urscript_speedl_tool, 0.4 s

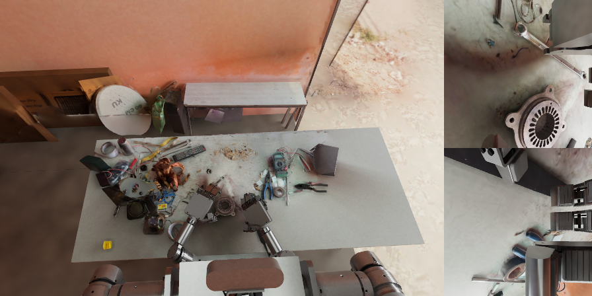R 150 1273 324, 20 93 31, 3 31 -95, 38, tips -59 -69 134, -69 -114 135, -45 -132 134, -6 -90 64. L -59 1237 334, 30 95 -2, 2 2 100, 113, tips -61 54 145, -87 180 129, -67 208 124, -11 105 32. Camera 1298, -1 88 47, 100 1 0

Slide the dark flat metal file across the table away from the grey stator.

speedl(in_tool([0.015, 0.048, -0.013, 0.00, 0.00, 0.00]), a=5) # right
rq_move(162) # right
set_thumb([0.000, 0.000, 0.000]) # right
set_index([0.000, 0.000, 0.000]) # right
set_middle([0.000, 0.000, 0.000]) # right
set_ring([0.000, 0.000, 0.000]) # right
speedl(in_tool([0.000, 0.000, 0.000, 0.00, 0.00, 0.00]), a=5) # left
rq_move(30) # left
set_thumb([0.000, 0.000, 0.000]) # left
set_index([0.000, 0.000, 0.000]) # left
set_middle([0.000, 0.000, 0.000]) # left
set_ring([0.000, 0.000, 0.000]) # left
